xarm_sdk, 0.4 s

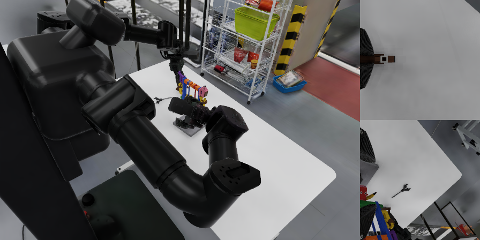R 320 -74 235, 13 85 -52, 68 30 67, 63. L 590 260 43, 13 -18 -98, -81 -59 0, 9. Camera -163 -689 924, 45 57 -69, 79 -61 1
right.set_servo_cartesian([320.0, -73.7, 235.4, 127.7, -32.2, 148.6])
right.set_gripper_position(568)
left.set_servo_cartesian([590.4, 260.4, 43.3, 179.8, -12.7, -53.8])
left.set_gripper_position(85)

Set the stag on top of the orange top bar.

right.set_servo_cartesian([322.5, -46.5, 219.3, 127.7, -32.5, 148.7])
right.set_gripper_position(574)
left.set_servo_cartesian([567.8, 255.9, 91.9, 184.6, -15.4, -62.3])
left.set_gripper_position(0)
